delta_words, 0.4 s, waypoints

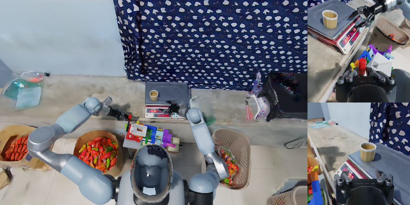R 67 1201 710, -66 52 55, 64 -1 77, 80. L -169 1165 577, 68 73 5, 36 -28 -89, 23. Camera 1334, 0 85 52, 100 0 0

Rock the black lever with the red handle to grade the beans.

R right 27 down 16 near 57 tipnear 2 tipright 1 close 39 L right 0 tipaway 0 close 1
